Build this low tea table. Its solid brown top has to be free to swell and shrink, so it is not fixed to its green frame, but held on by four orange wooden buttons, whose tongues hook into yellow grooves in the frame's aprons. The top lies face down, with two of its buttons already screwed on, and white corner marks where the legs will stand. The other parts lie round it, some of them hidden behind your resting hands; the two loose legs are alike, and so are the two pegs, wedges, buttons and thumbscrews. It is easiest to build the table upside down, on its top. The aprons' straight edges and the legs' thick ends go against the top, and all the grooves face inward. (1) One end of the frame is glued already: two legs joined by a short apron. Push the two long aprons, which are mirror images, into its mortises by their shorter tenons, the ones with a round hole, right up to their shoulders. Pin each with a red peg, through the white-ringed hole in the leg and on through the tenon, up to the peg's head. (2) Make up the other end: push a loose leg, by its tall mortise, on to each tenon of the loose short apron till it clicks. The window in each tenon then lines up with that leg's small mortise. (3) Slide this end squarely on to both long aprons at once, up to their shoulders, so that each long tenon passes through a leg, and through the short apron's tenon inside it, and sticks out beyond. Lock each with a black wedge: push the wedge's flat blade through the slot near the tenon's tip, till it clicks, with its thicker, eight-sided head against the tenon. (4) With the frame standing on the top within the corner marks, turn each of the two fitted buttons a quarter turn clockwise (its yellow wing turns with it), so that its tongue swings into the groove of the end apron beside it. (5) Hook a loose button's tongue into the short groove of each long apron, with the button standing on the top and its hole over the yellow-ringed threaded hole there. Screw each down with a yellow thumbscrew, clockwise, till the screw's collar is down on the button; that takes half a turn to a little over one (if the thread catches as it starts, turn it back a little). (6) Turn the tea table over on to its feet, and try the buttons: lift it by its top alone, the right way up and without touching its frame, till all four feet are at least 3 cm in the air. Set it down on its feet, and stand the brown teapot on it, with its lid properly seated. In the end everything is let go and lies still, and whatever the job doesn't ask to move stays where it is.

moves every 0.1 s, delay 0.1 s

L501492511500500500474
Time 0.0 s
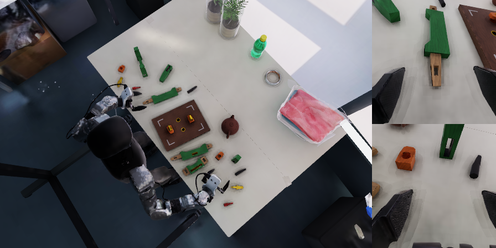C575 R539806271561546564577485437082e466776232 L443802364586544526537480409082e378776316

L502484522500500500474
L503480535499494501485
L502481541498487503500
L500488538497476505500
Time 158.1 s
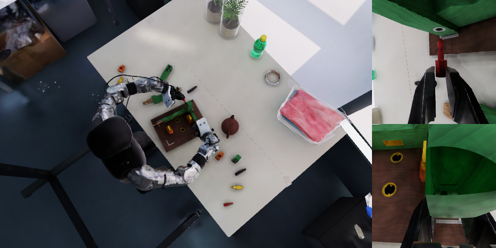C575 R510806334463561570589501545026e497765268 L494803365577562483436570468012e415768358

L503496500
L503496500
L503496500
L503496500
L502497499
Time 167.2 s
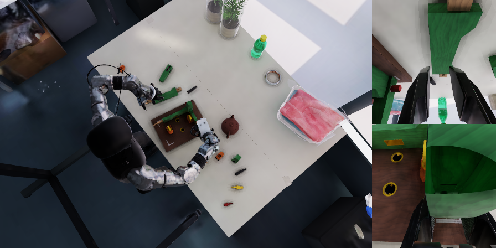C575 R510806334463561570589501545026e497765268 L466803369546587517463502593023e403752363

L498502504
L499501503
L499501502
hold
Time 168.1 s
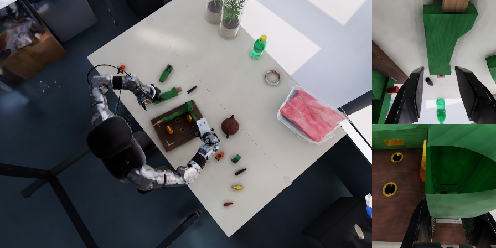C575 R510806334463561570589501545026e497765268 L466803370545588518462501592047e403752363

L500500500500500500507
hold
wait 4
L502506501
L504512503
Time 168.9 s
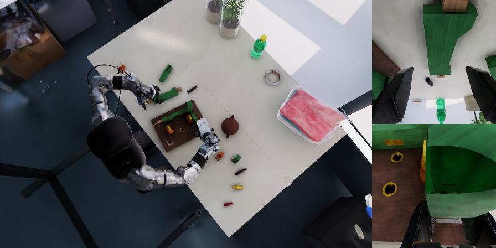C575 R510806334463561570589501545026e497765268 L466803370545588518462501592063e403752363

L504511503
L503509504
L504508503
L505508503
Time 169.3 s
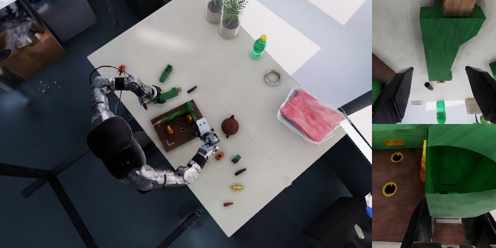C575 R510806334463561570589501545026e497765268 L467807371545588518462501592063e405754363

L504507503
L504505503
L505505502
L505506502
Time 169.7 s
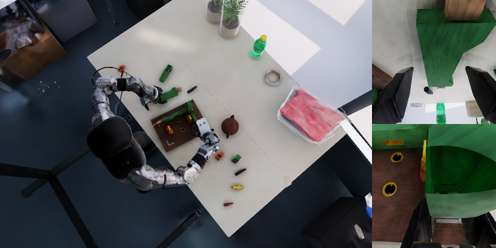C575 R510806334463561570589501545026e497765268 L468810371544588518462501592063e406756363

L504503502
L502500502
hold
hold
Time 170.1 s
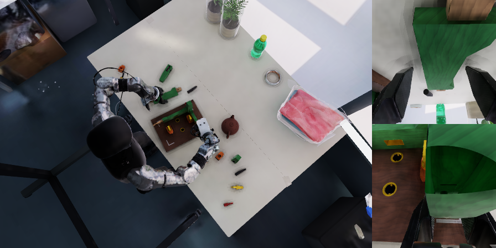C575 R510806334463561570589501545026e497765268 L469811372544588518462500592063e407757363

hold
L501499500500500499460
L501499500500500499460
L501499500501500499460
L500500500501500500467
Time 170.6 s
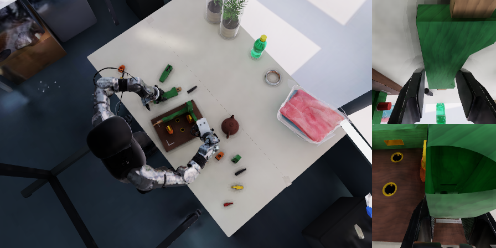C575 R510806334463561570589501545026e497765268 L469811372545587518462501592034e407757363

L500500500500500500467
L499500500500500500467
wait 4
R500501500500500500514 L500487500
R500501500500500500510 L500474500499500499490
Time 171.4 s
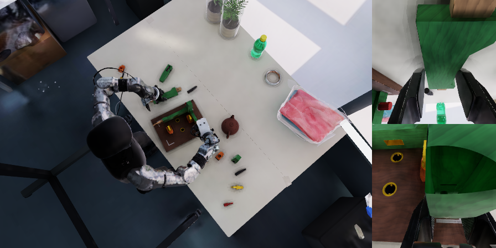C575 R510806334463561570589501545027e497765268 L469811372545587519462500592034e406756363

R505493491500500500507 L504466495490499490490
R509485481 L508466490482498481490
R509469476505503498500 L514466486475496475490
R507458477509506497500 L520463484473495473490
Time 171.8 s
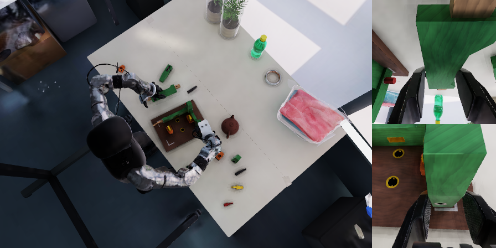C575 R513803329465562571589499545036e498764264 L469801371554584509460515590034e402752363

R497447485518510493500 L522463483471492473490
R488441494524513490500 L521464485470490475490
R479446500528515488500 L522465484469489477490
R476450504530516486500 L522466485469489478490
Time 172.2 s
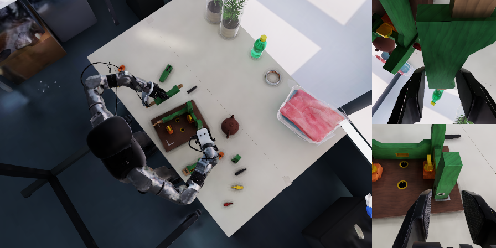C575 R513788323482550585594484530036e495762246 L475791365575565490462555574034e397752361

R475459505530517486500 L522468484467488480490
R477464504530518484500 L521470484466488482490
R481474506528517484500e467530492 L521470482465488484490
R484483508526516484500e468534502 L520472483465488486490
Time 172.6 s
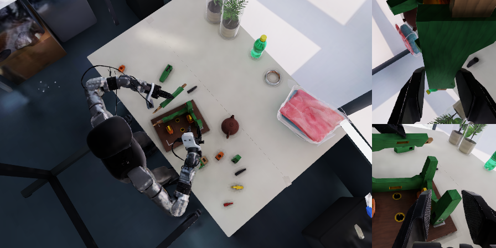C575 R505776324507519598593464500036e485767237 L482782359589542481469585542034e397756360

R494493517521514486500 L519474483464489488490e505527491
R497504524516511489500 L519476483464489490490e507529490
R502510527508506494500 L518477484463490492490
R503510525502503497500 L517478484463491493490
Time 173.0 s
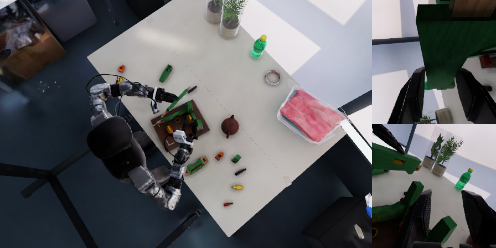C575 R503772332524489596585454473036e478778242 L488775353596521481478597498034e399765357

R501508514 L516482483462492495490
R499509505 L516484482462493497490
R498508499 L515487483462495498490
R498506499 L515488482462496499490
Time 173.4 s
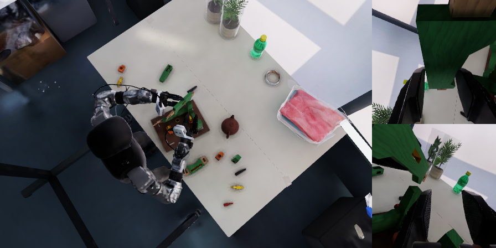C575 R504773337526487596583453471036e479780248 L495769348599508486486587453034e404774352

R497505499 L514490483464498500490
R497505499 L512491483466499500490
R497504500 L509494486469500500490
R498502500 L508493488472501499490
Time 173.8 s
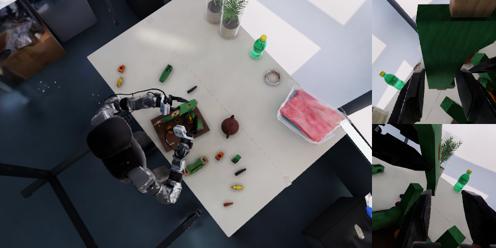C575 R504774337526488596583453471036e479780248 L499766343599503487488560421034e410780348

L505494491477502499490
L504494493481502499490
L502496495488502499490
L501498495494502499490
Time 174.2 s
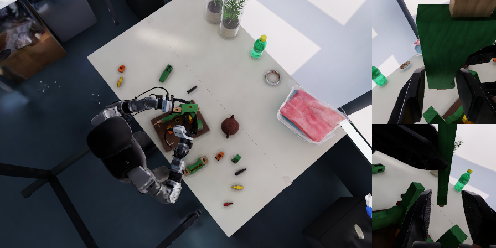C575 R504774337526488596584453472036e479780248 L501765341599500487488538408034e414782344

L500498495498502499490
L500497495
L500497494
L501497495
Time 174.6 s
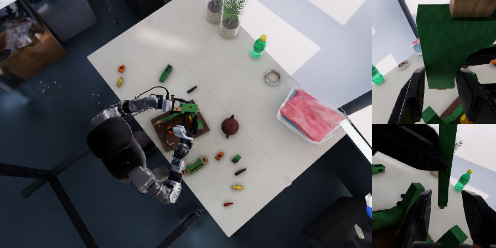C575 R504774337526488596584453472036e479780248 L501765341599500487488535407034e414783344

L501497495
L500498496
L500499497
L500498498
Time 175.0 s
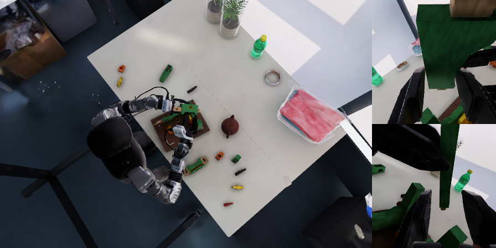C575 R504774337526488596584453472036e479780248 L501765340599499486487534407034e414783343

hold
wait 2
R502501506500500501508
R504502511500500501508
R504501510500500501505
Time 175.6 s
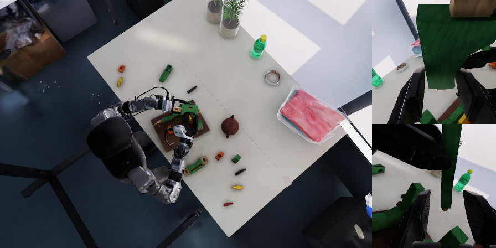C575 R504774338526488596584454471040e479780249 L501764340599498485487534407034e414783343

R504502508
R503500508
R503499510
R503500509
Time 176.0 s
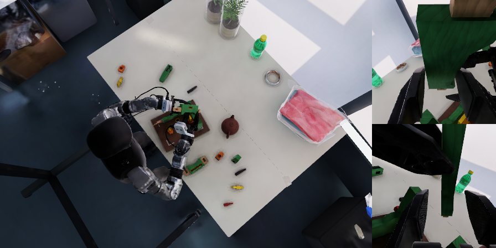C575 R505774341526488596584454471043e480781252 L501764340599498485487534407034e414783343

R503500508
R503500508
R503500508
R502500505
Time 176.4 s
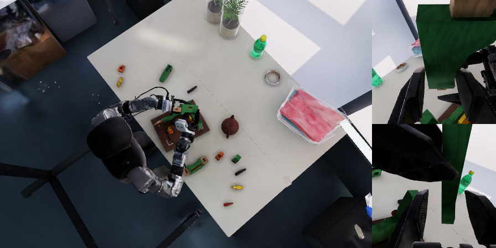C575 R506774344526488596584454471043e481781255 L501764340599498485487534407034e414783343

R501500503
hold
hold
hold
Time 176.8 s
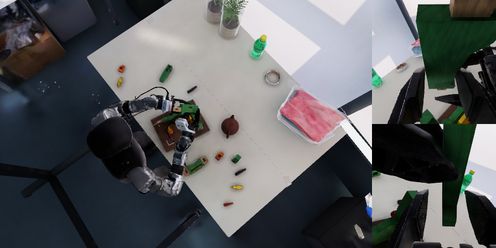C575 R506774345526488596584454471043e481781256 L501764340599498485487534407034e414783344

hold
R501499501500500499460
R500500500500500499460
R500500500500500500472
R499499500500499500487
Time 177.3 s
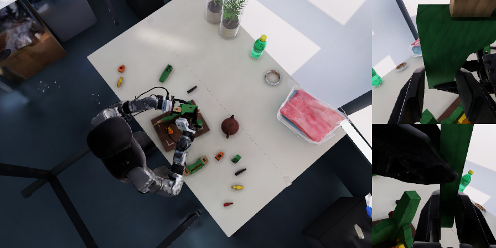C575 R507774345527488596584454471014e481781256 L501764340599499485487534407034e414783343

R499500500500499500487
R499500500500499500487
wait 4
L500500499500500500516
L500500499500500500516
L493501500500500500513
R504499499 L488503502
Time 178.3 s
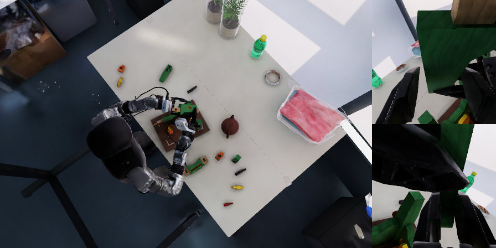C575 R505774345524489596584453474014e481781256 L501764339599498485487535407048e414783343

R503499499 L485502503
R502500500 L490500502
L492500502
L492501502
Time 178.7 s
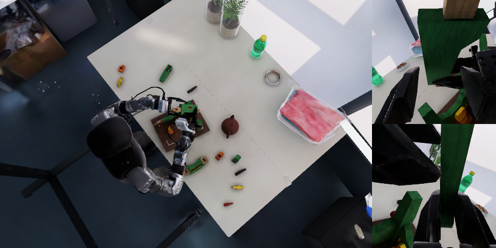C575 R506774345525488596584453472014e481781256 L497764340599498485487534407048e410783343

L490503503
L490502503
L491502503
L492502503
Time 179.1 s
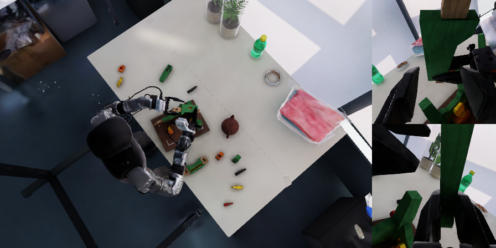C575 R506774345526488596584453472014e481781256 L494764340599498485487534407048e407783343

L495502502
L497502502
L499503502
L499504502
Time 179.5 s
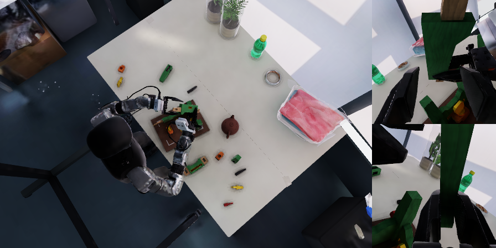C575 R506774345526488596584454472014e481781256 L493764340599497485487534407048e406783342

L499504502
L499504502
L499503502
L499503501
L500502501
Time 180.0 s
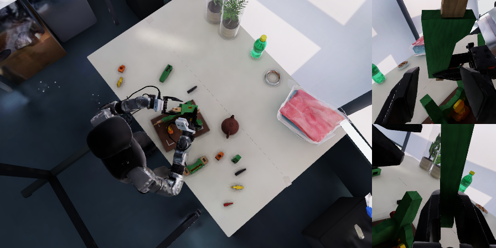C575 R506774345526488596584454472014e481781256 L493764341599498485487534407048e406783342

hold
hold
hold
R499491499495497496490 L500502502497495505484
R498482498489493491490 L499504503494491509484
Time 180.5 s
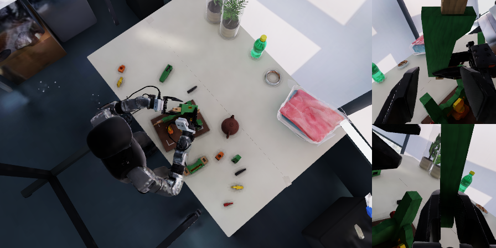C575 R506774345525489596584453473014e482780256 L493765341599499486487534407045e406783342

R496475495483489486490 L495508503490486514491
R495475492480487484490 L492514503488483517500
R494481489477485482490 L484522501487481521500
R494485488476485481490 L478529499486479523500
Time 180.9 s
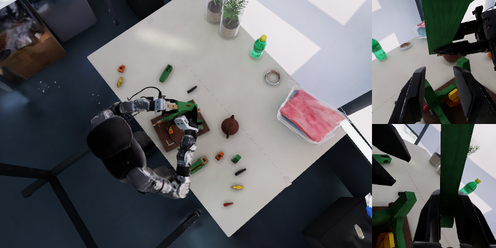C575 R505766343511506599576435496014e491771253 L491767342599514502499521402033e411784341

R494489486475485481490 L469537495486479525500
R494492486475485481490 L464541487487482526500
R494497485475485481490 L462542482486484524500
R495502484474485481490 L461545480483483524500
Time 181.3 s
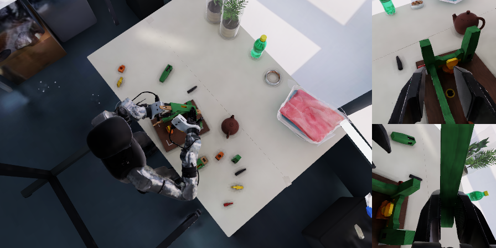C575 R502761339496535594555422531014e499758252 L482778342588541525523510403033e417785339

R496505483474485480490 L467545481483483522500
R499507483474485479490 L477541485485484519500e479482528
R500511483474485479490 L495535492489488512500
R501513483474486478490 L508531499492491507500
